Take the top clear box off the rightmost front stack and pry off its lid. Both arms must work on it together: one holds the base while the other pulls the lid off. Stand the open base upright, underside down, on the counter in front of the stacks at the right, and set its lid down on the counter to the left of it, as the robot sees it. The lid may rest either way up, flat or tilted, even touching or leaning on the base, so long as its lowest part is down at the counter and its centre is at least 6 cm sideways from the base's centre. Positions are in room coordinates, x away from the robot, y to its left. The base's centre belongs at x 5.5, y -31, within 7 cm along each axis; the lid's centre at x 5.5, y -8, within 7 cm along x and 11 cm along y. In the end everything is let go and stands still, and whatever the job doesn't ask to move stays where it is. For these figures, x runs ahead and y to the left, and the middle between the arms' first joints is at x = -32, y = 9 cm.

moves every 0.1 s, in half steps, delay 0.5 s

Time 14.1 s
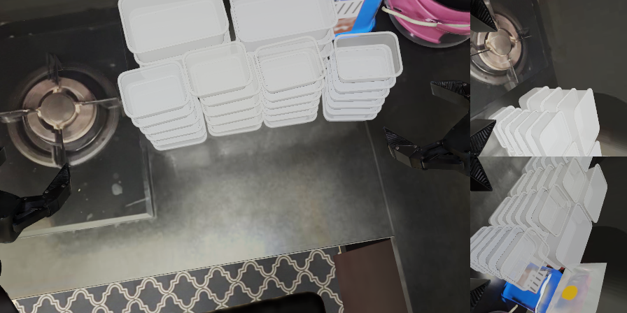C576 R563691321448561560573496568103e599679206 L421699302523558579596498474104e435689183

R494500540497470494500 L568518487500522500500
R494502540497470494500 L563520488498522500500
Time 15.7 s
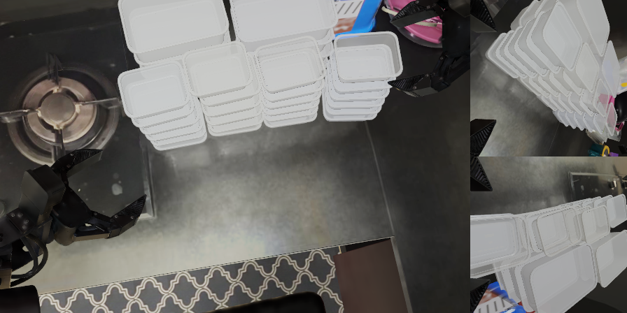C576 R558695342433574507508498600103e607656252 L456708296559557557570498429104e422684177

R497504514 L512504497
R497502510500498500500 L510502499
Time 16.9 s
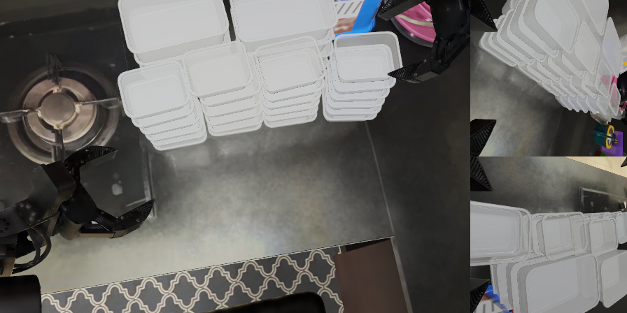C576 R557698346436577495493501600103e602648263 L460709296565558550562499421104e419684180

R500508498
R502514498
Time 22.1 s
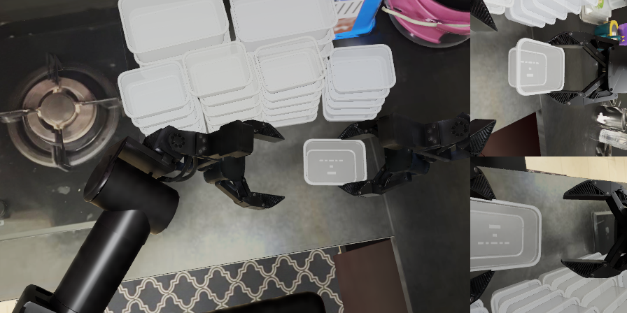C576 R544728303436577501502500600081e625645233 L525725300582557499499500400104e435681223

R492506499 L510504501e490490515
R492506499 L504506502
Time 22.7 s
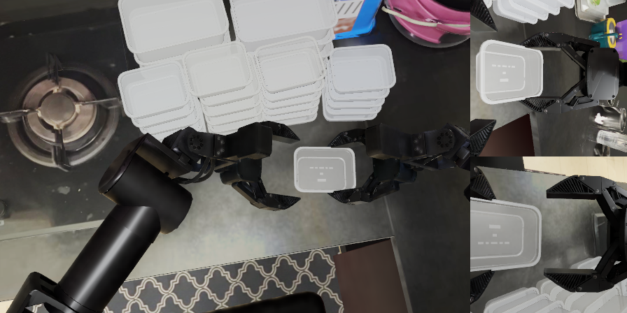C576 R540732300436577501502500600081e624648233 L531726300582557499498500400104e435679226

Le489490513
R500498504 L494504503
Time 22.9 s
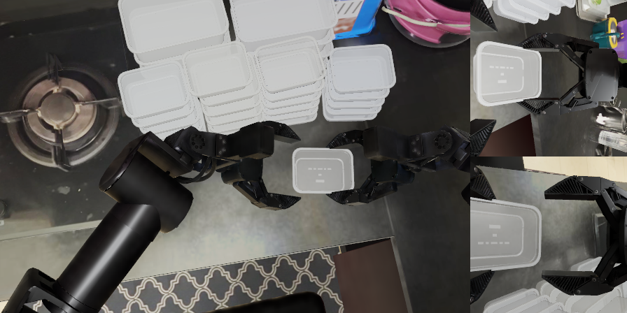C576 R540733300436577501502500600081e623649233 L531726300582558499498501400104e435679227

R500498504 L496502502
R500498504 L496502500
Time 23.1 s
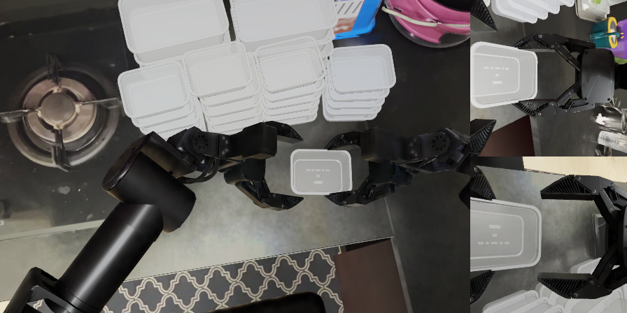C576 R539734300436577501502500600081e623649232 L533727300582558499498501400104e435678228

R500498504
hold
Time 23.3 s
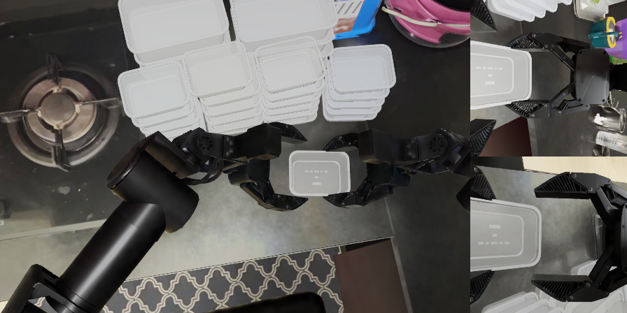C576 R539735299436576501502500600081e623650232 L534727299582557499498500400104e435678228

hold
hold
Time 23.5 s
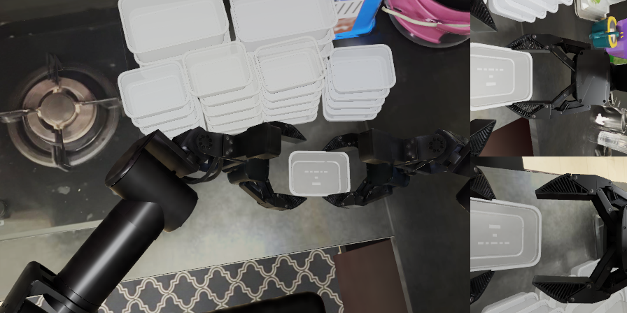C576 R539735299436576501502500600081e623650232 L534727300582558499498501400104e435677229

L504504500
L508508501
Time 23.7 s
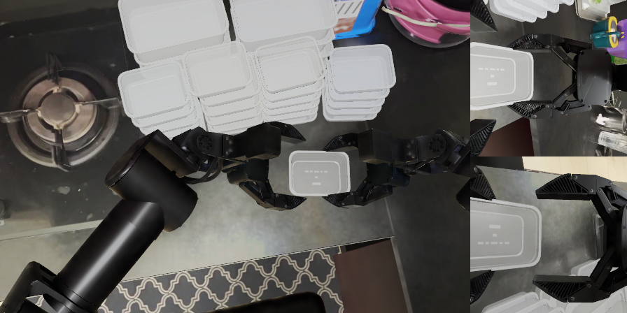C576 R539735299436576501502500600081e623650232 L534727300582558499498500400104e435677229

L510508499
L512508499
L512508499e499490514
L512506499e496488516
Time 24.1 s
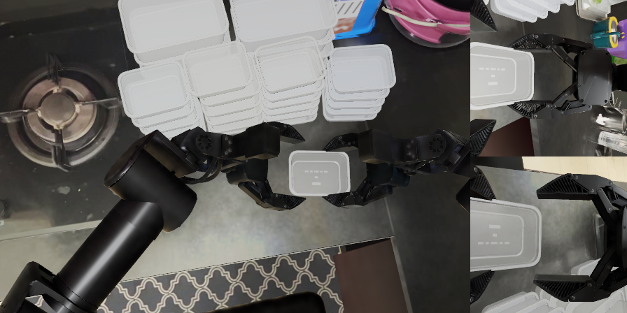C576 R539735299436576501502500600081e623650232 L533727300582558499498500400104e435677229

L502506502500502500460
L500504502500502500460
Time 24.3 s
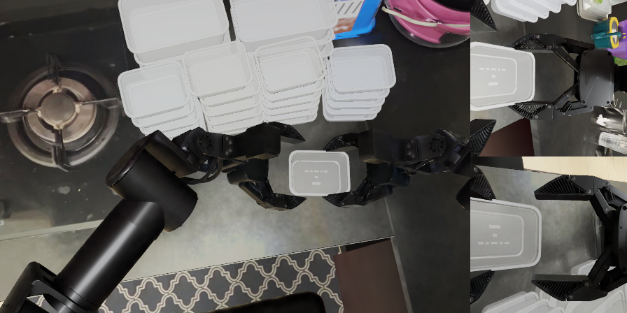C576 R539735299436576501502500600081e623650232 L534728300582558499498500400104e435677229

L500502500500500500460
L504498498502500500460
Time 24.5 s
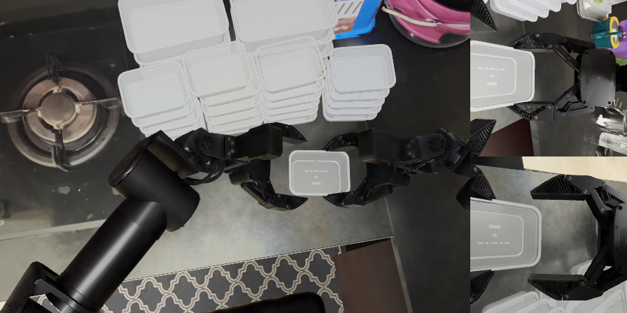C576 R539735299436576501502500600081e623650232 L535729300582557499499500400104e436677230

L504498500502500500460
L504498500500500500460
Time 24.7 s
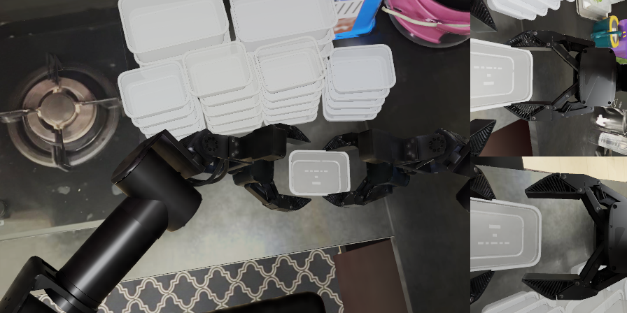C576 R539735299436576501502500600081e623650232 L536729300582557499498500400102e435676231

L504498500500500500460
hold
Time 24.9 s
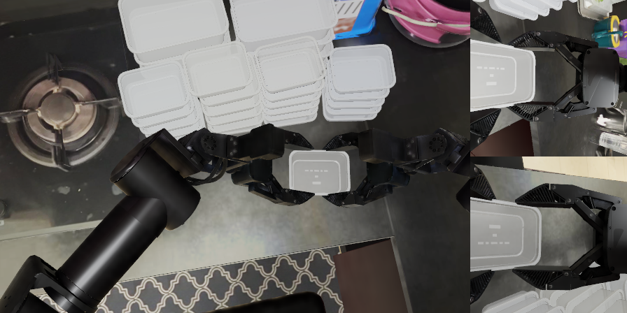C576 R539735300436577502502500600081e623650232 L536730300582557498498500400081e435676231

hold
hold
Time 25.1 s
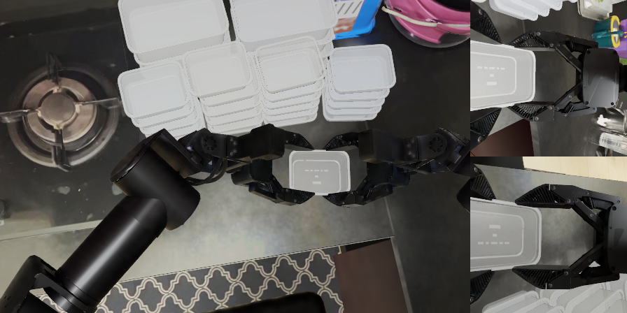C576 R539735300436577502502500600081e623650232 L536730300582558498498500400080e435676231

R500498500498502500523
R500498500498502500523
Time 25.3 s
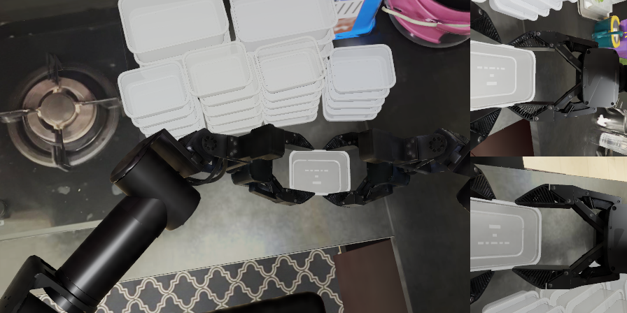C576 R539735300436577502502500600081e623650232 L536730300582558498498500400080e435676231

R502500500501500508520
R508504501503500514509 L496502500
R516512498498502524500 L496502500
R514512497499502532500 L496502500
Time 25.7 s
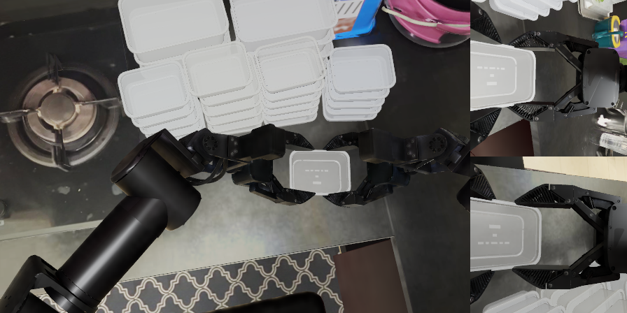C576 R539735300436577501502500600081e623650232 L536730300582558498498500400080e435676231

R518516500499502534500
R516514498496502536500
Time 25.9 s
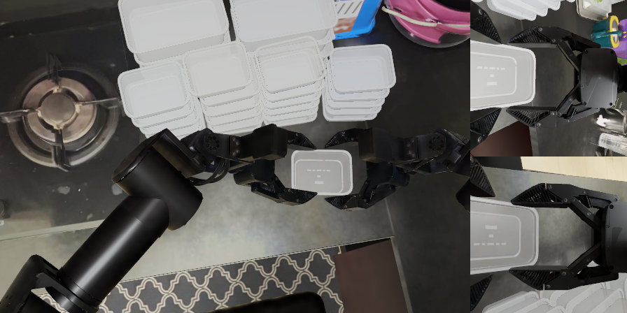C576 R538734300434575501502500600097e623650232 L537730300582557499498500400081e436676231

R516514502498504536500
R516512504501504534500
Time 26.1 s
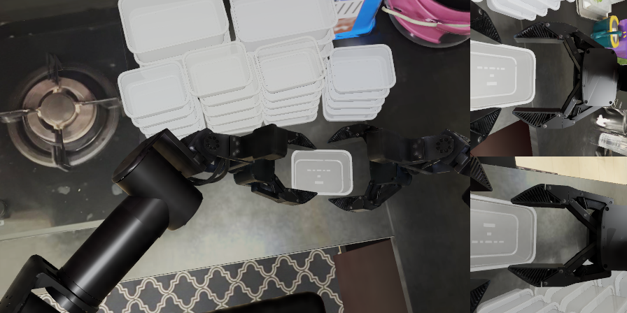C576 R538733300429570502502499600103e622651231 L537730300582557499498500400081e436676231

R514512505499504526500
R511514509498504520500
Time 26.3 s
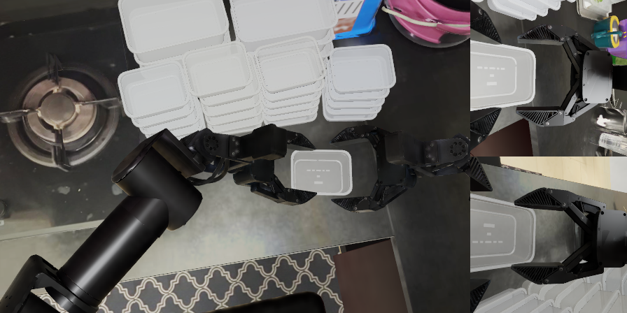C576 R539733300420560502501499600103e620655230 L536730300582558499498500400081e435676231

R507506509499502510460
R503504506500502502460
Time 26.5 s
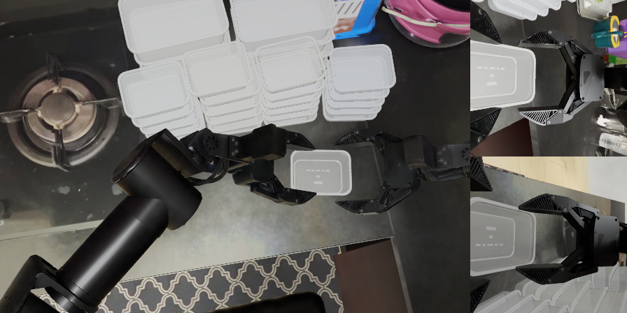C576 R540734299412548501501500600103e616661229 L536730300582558498498500400080e435676231

R504498504500502500460
R504502500498502500460
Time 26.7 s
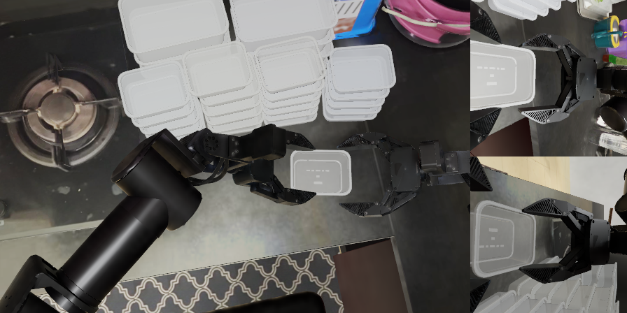C576 R541735298407537501501500600103e610667230 L536730300582558498498500400080e435676231

R502502500498500500460
R502502500500500498460
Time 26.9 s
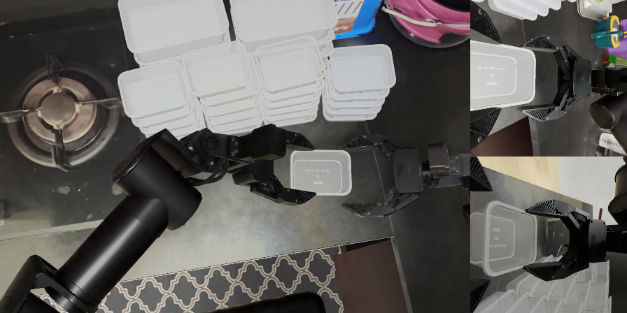C576 R542735299405531501502500600101e605671231 L536730300582558498498500400080e435676231

R502502500500500498460
hold
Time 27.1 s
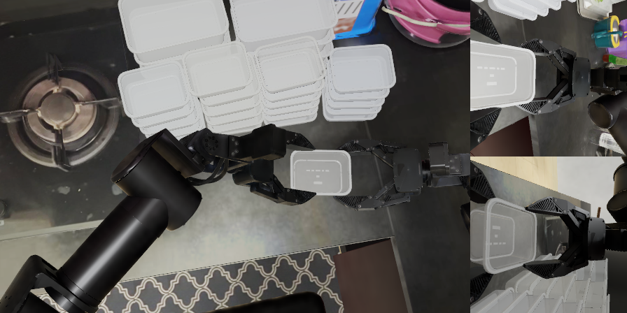C576 R542735299405530502502500600078e604671232 L536730300582558498498500400080e435676231

hold
hold
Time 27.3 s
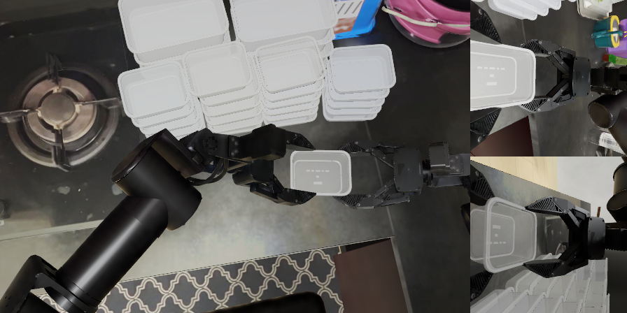C576 R542735299405530502502500600076e604671232 L536730300582557498498500400080e435676231

L500498500500500504490
L500496500501500506490
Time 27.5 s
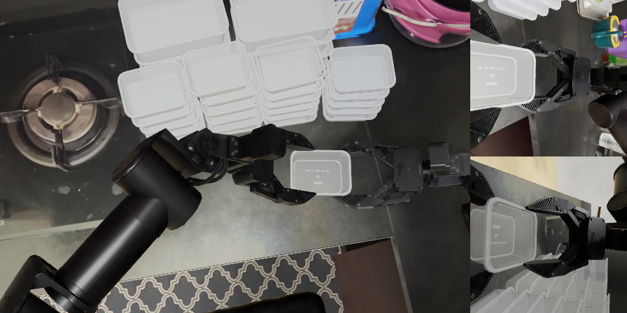C576 R542735300405531502502499600076e605671232 L536730300582558498498500400080e435676231

L500492500501502512490
L500488500500502516490
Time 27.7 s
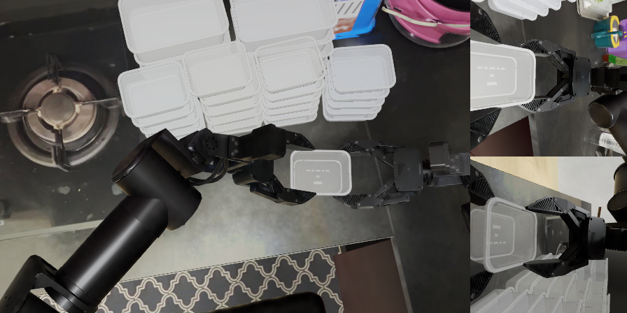C576 R542735300405531502502500600076e605671232 L536730300582558498498500400080e435676231

L500476500502500518490
L500466500502500516490e489474529
L502466500501502512490e489472531
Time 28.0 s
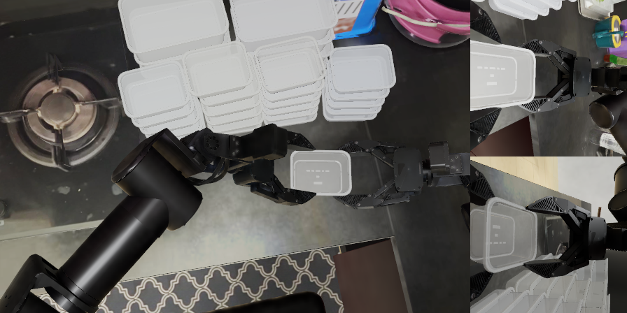C576 R542735299405531502502500600076e605671232 L536730300581559498498500400080e435676231

L495472506501502510490
L498484502
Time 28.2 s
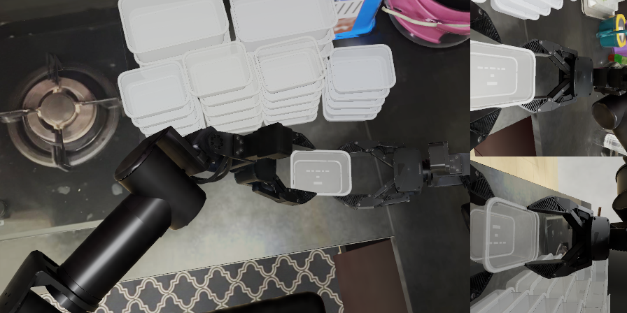C576 R542735299405531502502500600076e605671232 L536729300578562498498500400080e435675232

L502494500
hold
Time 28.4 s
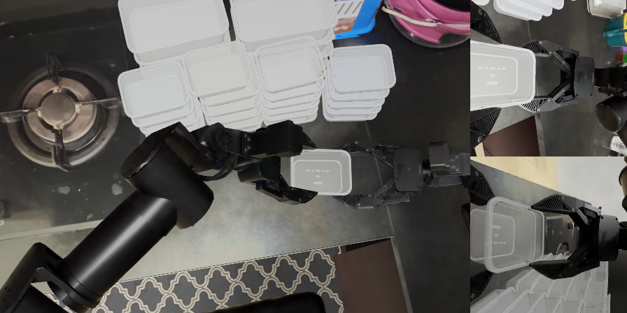C576 R542735300405531502502500600076e605671232 L536727299574567498498499400080e435674235

hold
hold
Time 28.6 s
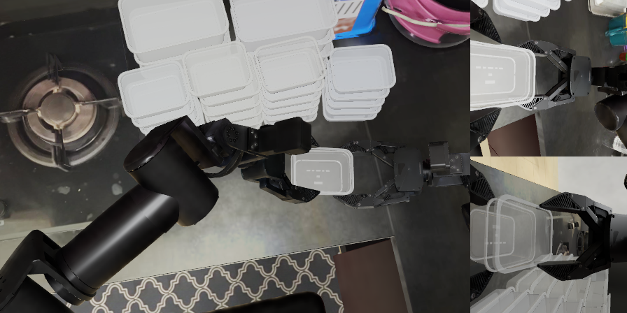C576 R542735300405531502502500600076e605671232 L536724300571570498498500400080e434671237

hold
hold
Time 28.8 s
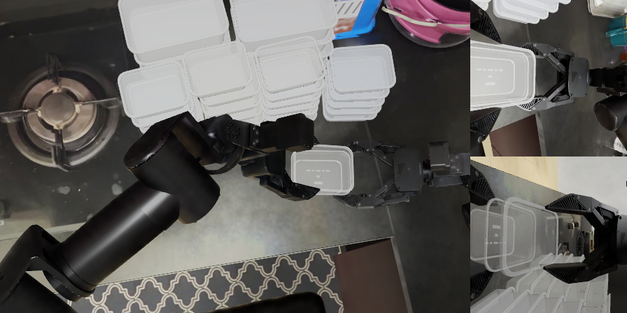C576 R542735300405531502502500600076e605671232 L536722300571571498498500400080e434670238

hold
R522508502500506500490
R544514504500512500490
R560522504498518500490 L480504498
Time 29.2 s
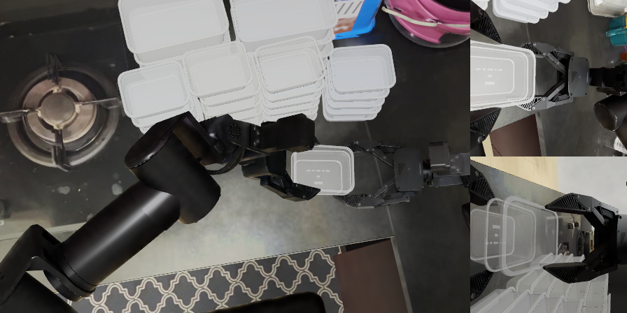C576 R542735300405531502502500600076e605671232 L536722300571571498498500400080e434670238

R564524504498524498490 L460508496
R566526505498526498490 L452524497
R568524503498526498490 L456534500
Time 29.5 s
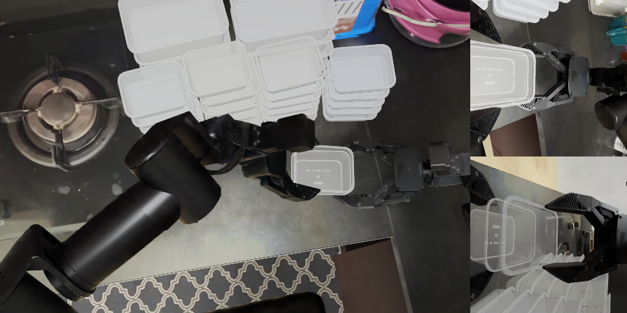C576 R543736300405531503503500600076e605671231 L536722300571571498498500400080e434670238

R568524505498526498490 L468548499
R566524501498524500490 L478556500
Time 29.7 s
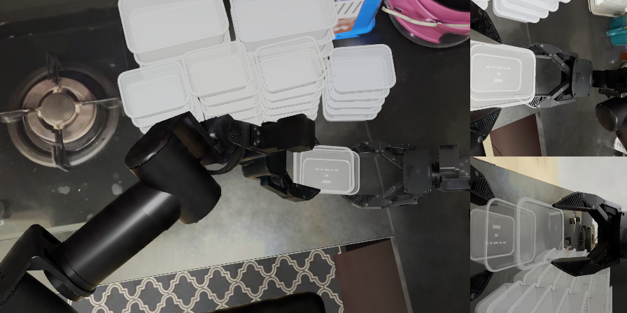C576 R548737300405531508508499600076e605671231 L536722300570571498497500400080e433670238

R562522504498526500490 L488560499
R558522506498526498490 L492562497
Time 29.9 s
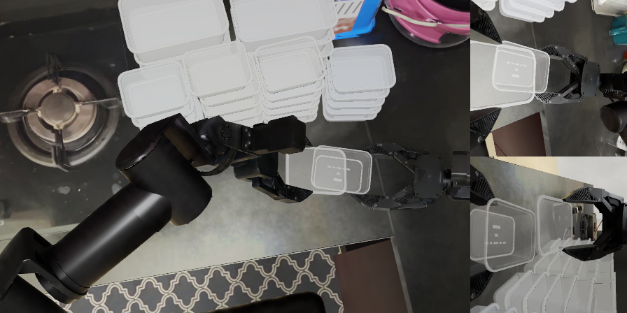C576 R554739301406532516517500599076e605671229 L532723299570571498497500400080e431670237

R552518503498526498490 L498556496
R546518503500526500490 L498552496
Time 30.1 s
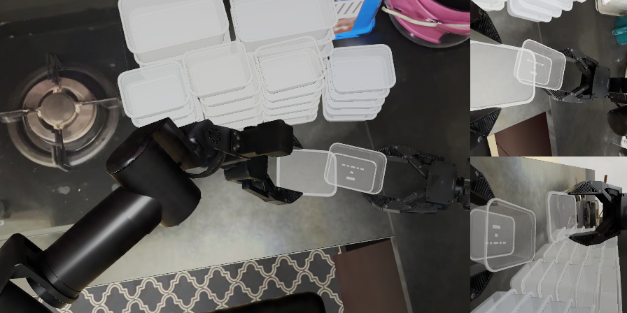C576 R563742302409532527528500596076e606672226 L527728299571571498497500400080e429671235

R538516498500524500490 L500546498
R536516502498526498490e506500460 L500542498
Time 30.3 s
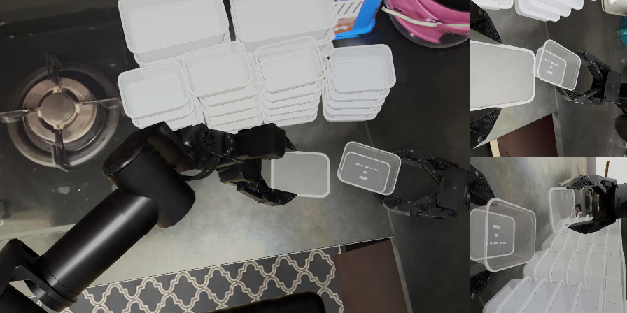C576 R569744303412533535537500593076e606672225 L526734300571571498498500400080e429672234

R530514499498524498490 L502536498e510498505
R528510499500526500490 L500534498e507496507
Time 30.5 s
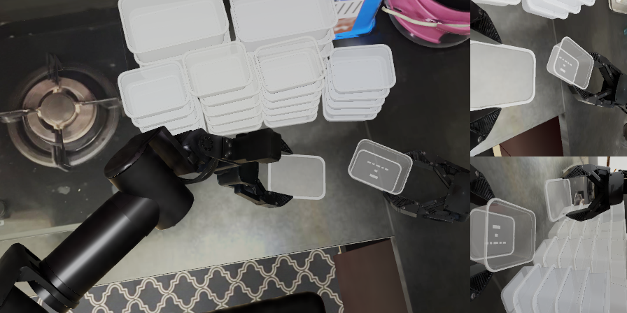C576 R574746303415533541544500590076e606673223 L526738299571571498498500400080e430673234

R513508495498514500490 L498518502
R509508495498508502490 L500514502
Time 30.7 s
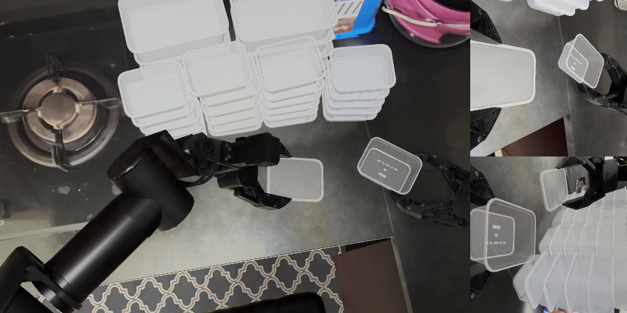C576 R578748304419533549552500585076e606673221 L525743299571571498498500400080e432674233

R514506501500508500490 L504516502
R512508501500508500490 L500516500
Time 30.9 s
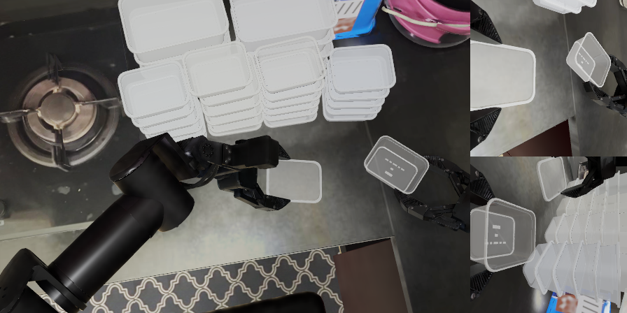C576 R582749304425535556560500580076e607673217 L526747299571571498498499400080e433674233

R506508501 L500512500
R504510500 L500512500
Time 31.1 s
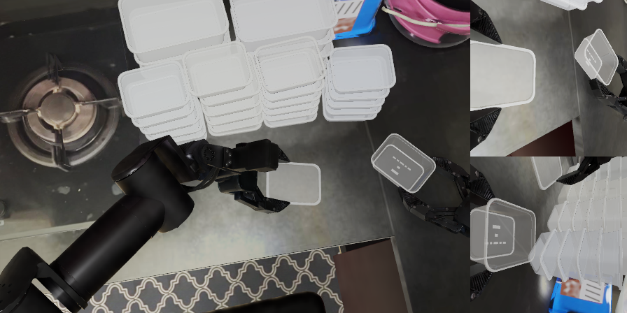C576 R585750304430535562566500575076e608673213 L525750299570571498498499400080e434674234

R501508506 L502514498
R499508506 L502514498
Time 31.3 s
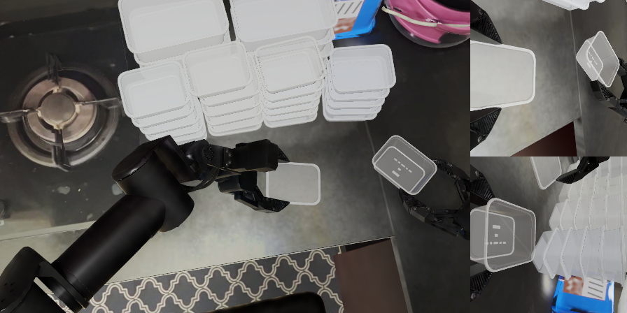C576 R586751304431535564568500573076e608673212 L525752299570571498498499400080e435674234

R497510506 L502514498
R498510504 L500510500e497494508
